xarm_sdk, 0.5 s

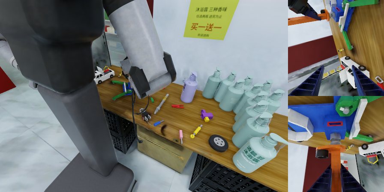R 377 -20 128, 56 43 -71, -60 80 1, 18. L 203 145 164, 86 -26 -44, -37 27 -89, 59. Camera -279 -440 585, 69 33 -64, 44 -90 1
right.set_servo_cartesian([376.8, -19.7, 128.0, 179.3, 44.8, -143.8])
right.set_gripper_position(148)
left.set_servo_cartesian([202.8, 145.0, 163.5, -116.3, 8.0, -110.8])
left.set_gripper_position(481)

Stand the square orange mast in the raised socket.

right.set_servo_cartesian([376.7, -18.9, 114.4, 179.7, 44.9, -143.2])
right.set_gripper_position(0)
left.set_servo_cartesian([202.8, 144.9, 163.6, -116.3, 8.0, -110.8])
left.set_gripper_position(490)
